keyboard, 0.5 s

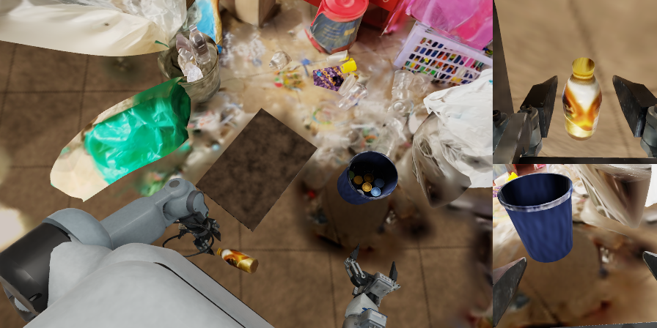R 357 974 31, 42 44 79, 88 0 -47, 101. L -98 1134 56, 25 90 -37, 36 27 89, 49. Camera 1193, 0 96 28, 100 0 0

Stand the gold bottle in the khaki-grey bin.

L> d8 f27 s11 x4
